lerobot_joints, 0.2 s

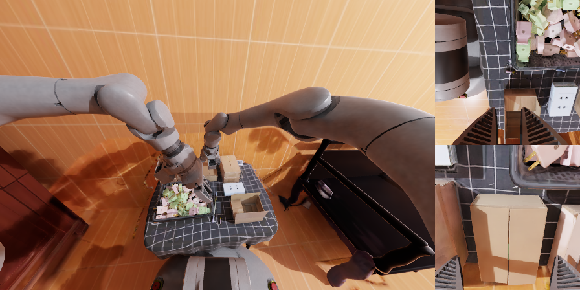R joints 50 -2 -127 -65 -20 23 42, 644 56 99, 41 6 -91, -16 99 0, 118. L joints -52 65 93 -143 94 -65 14, 334 39 225, 5 -42 -91, 99 11 0, 31. Base. Camera 40 22 649, 83 -2 -55, 0 -100 4
{"right_j1.pos": 49.8, "right_j2.pos": -1.7, "right_j3.pos": -126.6, "right_j4.pos": -64.6, "right_j5.pos": -19.7, "right_j6.pos": 23.3, "right_j7.pos": 42.4, "right_grip.pos": 99, "left_j1.pos": -52.0, "left_j2.pos": 65.4, "left_j3.pos": 93.0, "left_j4.pos": -143.4, "left_j5.pos": 93.9, "left_j6.pos": -65.3, "left_j7.pos": 14.3, "left_grip.pos": 26, "forward.pos": 0.0, "left.pos": 0.0, "turn_left.pos": 0.0}

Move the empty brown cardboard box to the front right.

{"right_j1.pos": 55.5, "right_j2.pos": -5.8, "right_j3.pos": -125.0, "right_j4.pos": -74.1, "right_j5.pos": -16.9, "right_j6.pos": 21.3, "right_j7.pos": 46.0, "right_grip.pos": 100, "left_j1.pos": -52.0, "left_j2.pos": 65.4, "left_j3.pos": 93.0, "left_j4.pos": -143.4, "left_j5.pos": 93.9, "left_j6.pos": -65.3, "left_j7.pos": 14.3, "left_grip.pos": 27, "forward.pos": 0.0, "left.pos": 0.0, "turn_left.pos": 0.0}
